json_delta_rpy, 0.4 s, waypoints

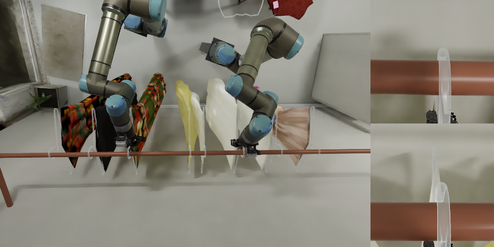R -377 -448 1042, -63 -22 -74, -34 94 0, 7. L -563 59 1044, -83 -30 -47, -34 94 0, 7. Camera -7 -1 2011, -33 -14 -93, 34 -94 2

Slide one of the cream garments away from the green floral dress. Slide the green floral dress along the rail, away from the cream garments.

{"right": {"position": {"x": 1.6, "y": -1.9, "z": -1.1}, "grip": 0.00}, "left": {"position": {"x": -0.1, "y": 2.2, "z": 0.9}, "rotation": {"roll": -0.1, "pitch": 0.4, "yaw": 0.0}, "grip": 0.00}}
